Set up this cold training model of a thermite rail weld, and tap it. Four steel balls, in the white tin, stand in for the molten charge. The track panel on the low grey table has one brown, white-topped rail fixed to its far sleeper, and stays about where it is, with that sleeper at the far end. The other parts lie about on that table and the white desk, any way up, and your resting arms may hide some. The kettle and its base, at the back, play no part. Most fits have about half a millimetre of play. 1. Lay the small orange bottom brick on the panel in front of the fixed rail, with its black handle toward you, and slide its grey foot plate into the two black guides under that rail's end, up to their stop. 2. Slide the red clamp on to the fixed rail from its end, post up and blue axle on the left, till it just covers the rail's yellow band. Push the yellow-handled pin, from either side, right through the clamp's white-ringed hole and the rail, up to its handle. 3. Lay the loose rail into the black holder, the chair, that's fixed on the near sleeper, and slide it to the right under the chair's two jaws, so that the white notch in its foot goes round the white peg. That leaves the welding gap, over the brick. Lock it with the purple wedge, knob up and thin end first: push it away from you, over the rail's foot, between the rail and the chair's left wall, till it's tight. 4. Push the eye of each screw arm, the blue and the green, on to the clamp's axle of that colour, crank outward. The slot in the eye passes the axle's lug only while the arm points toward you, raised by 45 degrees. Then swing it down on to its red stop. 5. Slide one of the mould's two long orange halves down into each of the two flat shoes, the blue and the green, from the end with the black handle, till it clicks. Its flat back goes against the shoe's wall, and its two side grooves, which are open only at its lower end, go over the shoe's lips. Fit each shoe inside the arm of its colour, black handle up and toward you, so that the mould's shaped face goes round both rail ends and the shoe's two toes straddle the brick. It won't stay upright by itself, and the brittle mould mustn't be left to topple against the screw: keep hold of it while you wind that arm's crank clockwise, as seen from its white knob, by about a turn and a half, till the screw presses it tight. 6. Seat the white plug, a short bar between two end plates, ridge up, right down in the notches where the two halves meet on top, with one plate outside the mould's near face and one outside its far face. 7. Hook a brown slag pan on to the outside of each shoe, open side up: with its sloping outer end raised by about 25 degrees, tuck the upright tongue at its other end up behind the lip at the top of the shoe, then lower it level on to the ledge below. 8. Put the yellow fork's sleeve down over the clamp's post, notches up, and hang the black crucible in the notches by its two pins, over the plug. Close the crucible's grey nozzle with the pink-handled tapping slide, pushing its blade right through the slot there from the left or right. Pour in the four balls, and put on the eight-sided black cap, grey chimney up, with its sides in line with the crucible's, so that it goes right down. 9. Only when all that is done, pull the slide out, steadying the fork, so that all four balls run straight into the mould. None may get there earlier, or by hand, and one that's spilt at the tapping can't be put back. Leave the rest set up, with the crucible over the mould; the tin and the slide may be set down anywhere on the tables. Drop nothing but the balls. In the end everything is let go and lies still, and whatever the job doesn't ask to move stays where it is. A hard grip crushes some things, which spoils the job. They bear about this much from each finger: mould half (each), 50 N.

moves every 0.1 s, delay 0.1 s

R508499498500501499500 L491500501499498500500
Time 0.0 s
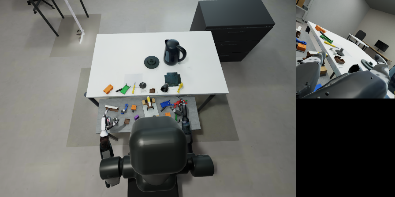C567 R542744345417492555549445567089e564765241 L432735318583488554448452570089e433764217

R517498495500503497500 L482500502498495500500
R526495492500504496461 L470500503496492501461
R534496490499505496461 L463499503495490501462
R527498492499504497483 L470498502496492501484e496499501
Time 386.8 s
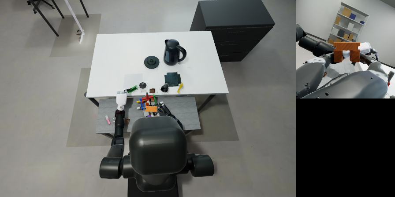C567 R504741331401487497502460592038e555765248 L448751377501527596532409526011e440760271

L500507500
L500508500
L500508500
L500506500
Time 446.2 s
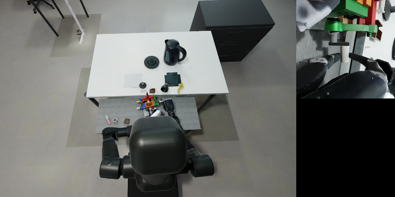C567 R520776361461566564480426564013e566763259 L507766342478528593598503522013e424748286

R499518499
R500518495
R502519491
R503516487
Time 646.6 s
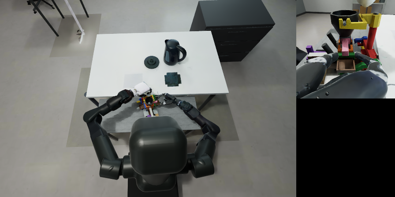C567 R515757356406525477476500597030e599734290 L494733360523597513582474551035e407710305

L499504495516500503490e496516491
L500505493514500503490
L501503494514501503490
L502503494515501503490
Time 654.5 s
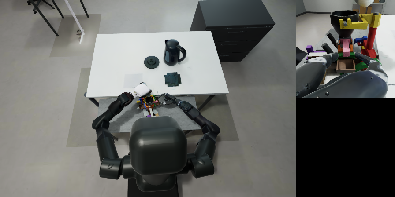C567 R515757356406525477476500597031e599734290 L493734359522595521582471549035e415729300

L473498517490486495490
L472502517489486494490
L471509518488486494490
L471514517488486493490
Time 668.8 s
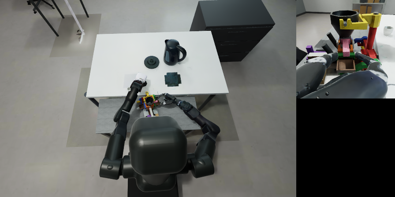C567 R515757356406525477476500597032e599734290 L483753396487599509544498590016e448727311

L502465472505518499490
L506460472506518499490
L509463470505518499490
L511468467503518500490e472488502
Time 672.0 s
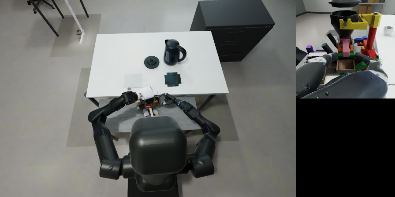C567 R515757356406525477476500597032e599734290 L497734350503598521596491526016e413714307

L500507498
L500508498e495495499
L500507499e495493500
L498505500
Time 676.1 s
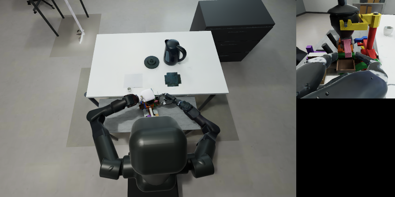C567 R515757356406525477476500597032e599734290 L498737349502597525596491527016e411711307

L498499498
L498499498
L499500498
L499499499
L499499499
L499499499
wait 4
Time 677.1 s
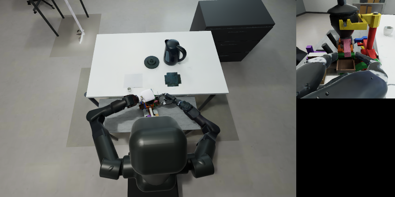C567 R515757356406525477476500597032e599734290 L498737349501596526596492526016e411711307

L500498501499500499490
L500497502
L500495503
L503490502500501497490
L503489502499501496490
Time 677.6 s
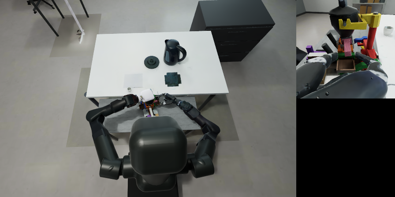C567 R515757356406525477476500597032e599734290 L497738349500597524596493528016e411711307

L503488502499501496490
L503487502500501496490
L504486502500501496490
L504486502501501496490e498490502
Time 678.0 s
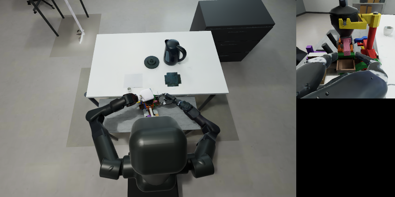C567 R515757356406525477476500597032e599734290 L496738349501598521596493528016e410710307

L504487502502501497490e498491502
L504489502502501498490
L504489502502500497490
L504489502502500497490
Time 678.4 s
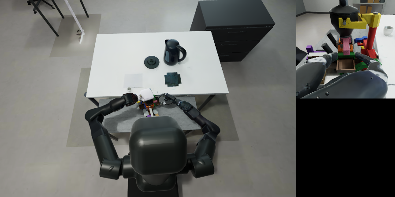C567 R515757356406525477476500597032e599734290 L496738349501598521596493527016e410709308

L504489502502500497490
L504491501501501497490
L503492501
L502494501
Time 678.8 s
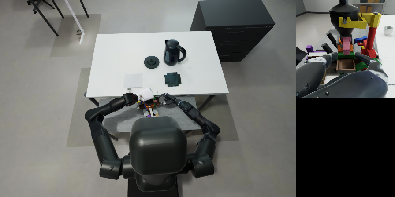C567 R515757356406525477476500597032e599734290 L496737349502598521596492528016e410709308

L502496501
L502498501
hold
hold
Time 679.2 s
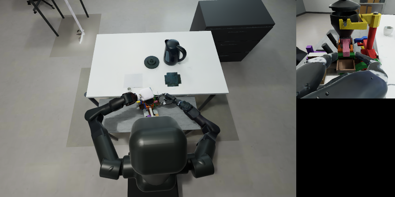C567 R515757356406525477476500597032e599734290 L497736350503598521596491527016e410708308

hold
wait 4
L500503498499501504490
L501506497498503507490
L501506499499502505490
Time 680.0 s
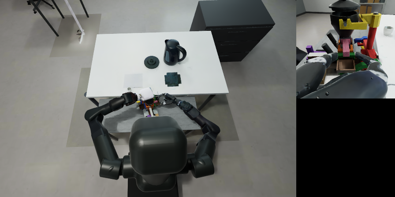C567 R515757356406525477476500597032e599734290 L496736350501598521596493526016e410708308

L502505500
L501504500
L501504500
L502502500e501493503
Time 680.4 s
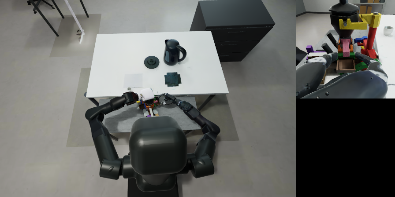C567 R515757356406525477476500597032e599734290 L497737350499598520597496525016e411706309

L503501501e501491503
L501500502501500500490
L499499502501499499490
L498501501501499498490
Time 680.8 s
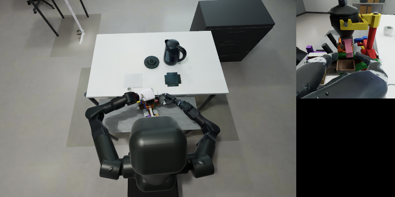C567 R515757356406525477476500597032e599734290 L498738349499598520597496524016e411705310

L497502500501499497490
L497504499501499497490
L497505499501499498490
L497504499
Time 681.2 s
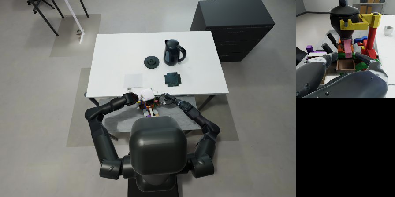C567 R515757356406525477476500597032e599734290 L498738350503597522597492524016e410706309

L497503500
L498502500
L498502500
L498502500
L498502500
L498502500
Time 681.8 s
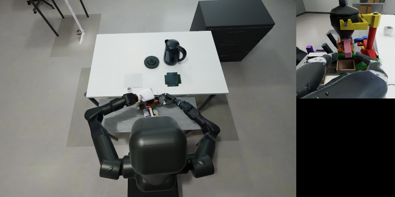C567 R515757356406525477476500597032e599734290 L498738350504597523597491524016e410707308

L499502500
hold
hold
L501502499499498501490
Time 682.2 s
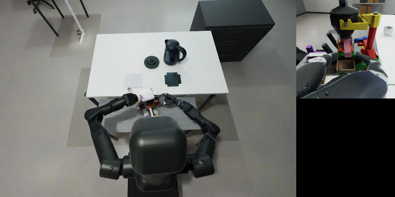C567 R515757356406525477476500597032e599734290 L497738350504597523596490525016e409707308

L503502498498496502490
L503502498499497502490
L503501499500499502490
L502503500
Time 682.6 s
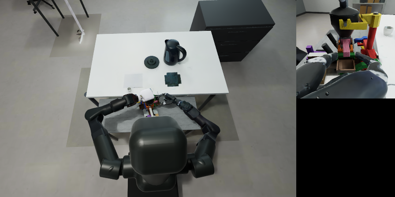C567 R515757356406525477476500597032e599734290 L497739350501598522595492529016e410708308

L502504499
L501504499
L501504499
L501503499
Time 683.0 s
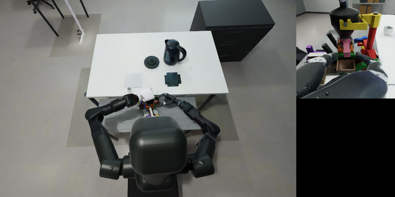C567 R515757356406525477476500597032e599734290 L497739350501597523595493529016e410708308

L501503499
L501503499
L501503499
L501503499
L500503499
L500503499
L500503499
L500502499
L500502499
L500502499
L500502499
L500502499
L500502499
L500502499499500500522
L501501499500500500522
L501501499500500500513
L500502499500500500505
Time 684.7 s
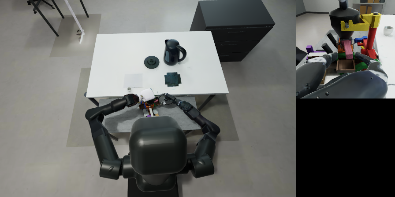C567 R515757356406525477476500597032e599734290 L498739350501597523595492529025e411708308

L500499497
L500496496
L500492494
L500488494
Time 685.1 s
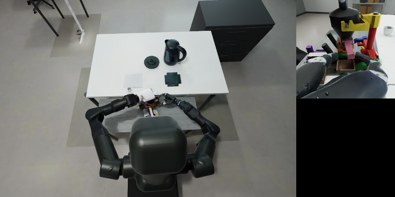C567 R515757356406525477476500597032e599734290 L498739349500597523595493529026e411708308

L501481493
L502475493
L502478497
L501484501503500498500
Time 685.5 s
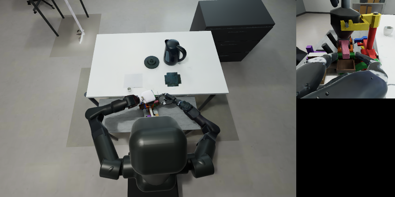C567 R515757356406525477476500597032e599734290 L498737345498598520596496529026e411706309

L500489503
L501489503
L500490503
L500490503
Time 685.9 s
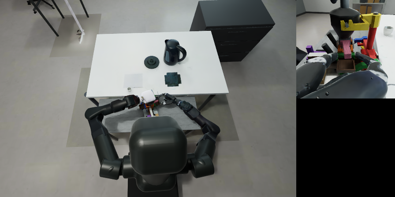C567 R515757356406525477476500597032e599734290 L499735345499598521596495529026e411705309

L500492502
L501495501
L501497500
hold
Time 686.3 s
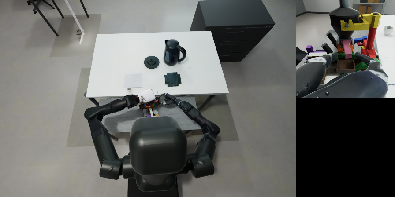C567 R515757356406525477476500597032e599734290 L498734346499597522595494529026e410705309

hold
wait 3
L495497494495498496500
L490494488490497492500
L485493489488495489500
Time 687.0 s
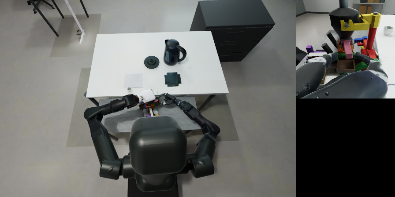C567 R515757356406525477476500597032e599734290 L498732344503598518595491530026e409705308

L484495490487494489500
L485497493488493489500
L486499495488492488500
L488502498488491488514
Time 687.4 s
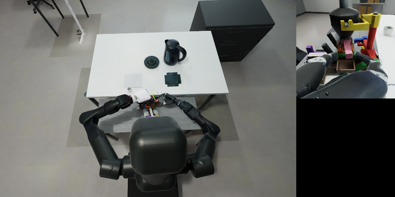C567 R515757356406525477476500597032e599734290 L493729340518598503590482539026e402708303

L489505501489490489514
L490507503489490489509
L490509504490490488500
L489512505490489488500e494528479
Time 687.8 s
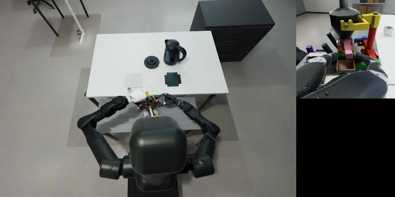C567 R515757356406525477476500597033e599734290 L490729340535593493581474553037e398714296

L488514505489488489500e496529478
L489515502489487489500
L490514500490487489500
L491513497489488490500
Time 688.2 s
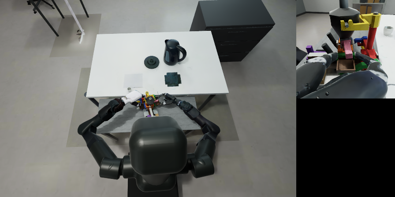C567 R515757356406525477476500597033e599734290 L485732343551586489566470569037e396723289

L491511495489489490500
L491509495489488490500
L491509495489488491500
L493508494489488492500
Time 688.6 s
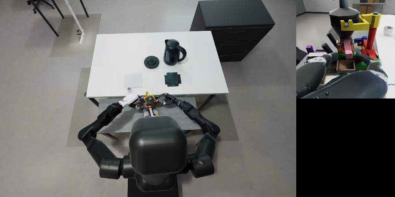C567 R515757356406525477476500597033e599734290 L481735342564576487549472583037e394728282

L495507495489488492500
L496509497489486494500e467415526
L486513502489484500500e477422527
L487514507489483500500
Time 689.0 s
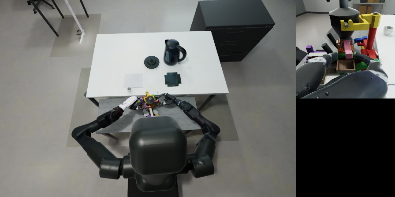C567 R515757356406525477476500597033e599734290 L481737340577562488531480593037e389719283

L493514506491486499500
L502512507492487497500
L507514508492487496500e516494520
L511515507493489497500e519498521
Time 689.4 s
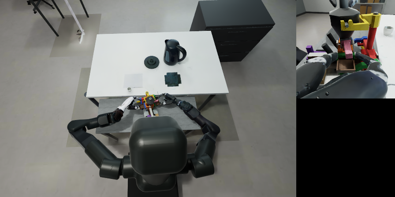C567 R515757356406525477476500597033e599734290 L477742344581558498507493599038e388707289

L512512507495491498500
L511510507496492498500
L508507504498495499500
L506507503498496500500e512495512
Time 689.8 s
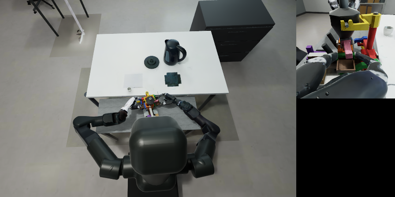C567 R515757356406525477476500597033e599734290 L480746346583555505494500600038e393707295

L505508503498495500500e512492513
L507507503498496499500
L508505503498496499500
L506507503498496499500e513496511
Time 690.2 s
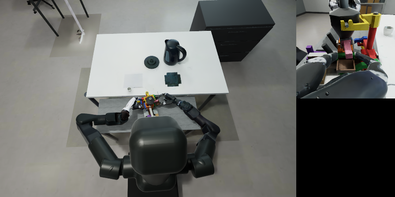C567 R515757356406525477476500597033e599734290 L481748348583555509487503599038e397706299

L506506502498497499500e513492512
L504504501
L503500501
hold
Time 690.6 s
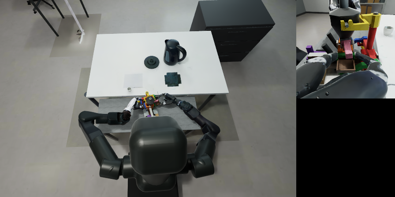C567 R515757356406525477476500597033e599734290 L482750348583555510484506599038e400705302

hold
hold
hold
hold
hold
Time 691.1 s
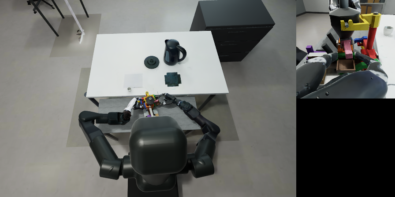C567 R515757356406525477476500597033e599734290 L483750348583555511484506599038e400705302

hold
L504503501
L507507501500499500500
L511510500
L512511498499499501500e517499512
L512511498e518496513
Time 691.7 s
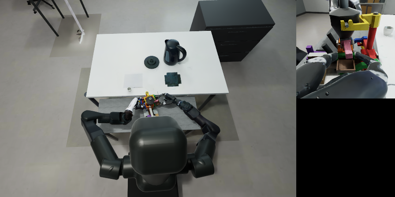C567 R515757356406525477476500597033e599734290 L485752349583555512483505598038e402707303

L513508499501501501500
L513506502
L511509501
L508506500e510498506
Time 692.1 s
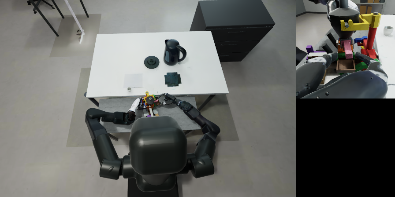C567 R515757356406525477476500597033e599734290 L489755349582555512482505598038e408707307

L506506499e509498505
L506506499
L507505501
L505504500e505501502
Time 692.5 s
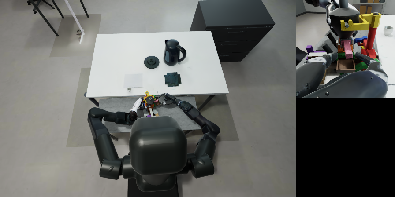C567 R515757356406525477476500597033e599734290 L492758350582555512482505598038e411708309

L505504500e505501502
L505505500
L505505499
L502503499
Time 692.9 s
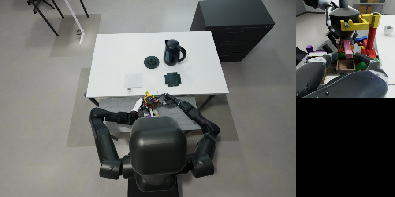C567 R515757356406525477476500597033e599734290 L494759350583555512482505598038e413710309

L501501499e501497502
L500501499499501500460e501496502
L500501499499501500460e501495503
L500500499500500500475
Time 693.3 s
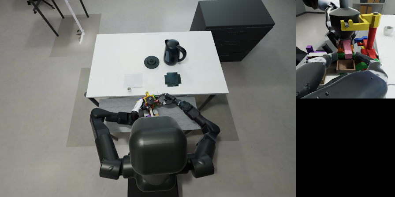C567 R515757356406525477476500597033e599734290 L495759350583555512482505598031e414711309

L500500499500500500475
L500500499500500500475
hold
hold
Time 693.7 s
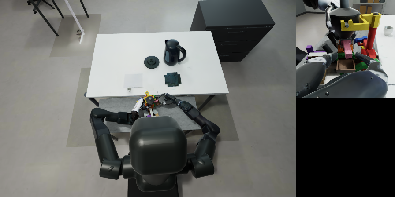C567 R515757356406525477476500597033e599734290 L495759350583555512482505598031e414711309

Le501497502
Le501496502
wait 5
L498500500500503500490
L496500501500505500490
L495498502500506500490
L494499501500507500490
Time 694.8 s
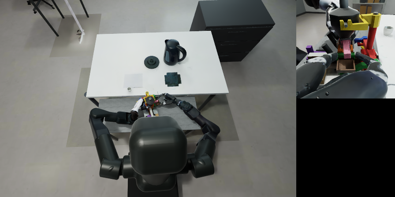C567 R515757356406525477476500597033e599734290 L495759350583555510485505599031e412711308

L496499501501504500490
L497500502e501492503
L500499501e503493504
hold
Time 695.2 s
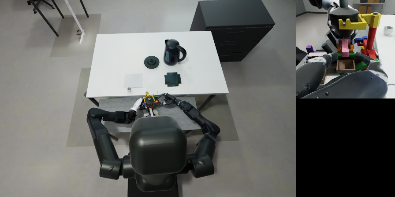C567 R515757356406525477476500597033e599734290 L493759350583555505491504600031e410708308

hold
hold
hold
hold
hold
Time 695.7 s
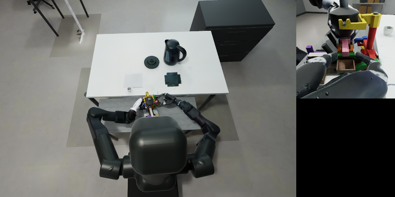C567 R515757356406525477476500597033e599734290 L493759350583555505491504600031e410707309

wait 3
R495501499501499499500
R490502498502499499500
R488504498
R487504496502499500500
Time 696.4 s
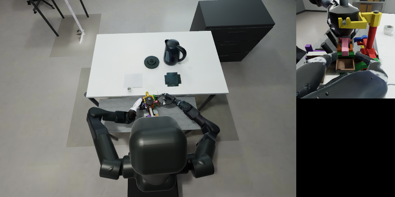C567 R514758356406526477476499597033e598735291 L493759350583555505491504600031e411707309

R490503496
R492503497
R492503498
R492503498500500499500
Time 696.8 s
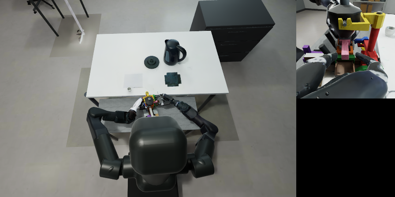C567 R511758355406527477475498597033e596736291 L493759350583555505491504600031e411707309

R492503498
R492502498
R494502498
R497501498
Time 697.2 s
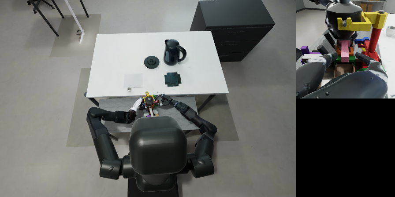C567 R509759354407527477476498597033e595736291 L493759350583555505491504600031e411707309

R499501499500500500465
R500501500500500500465
R500500500500500500490
R500500500500500500494
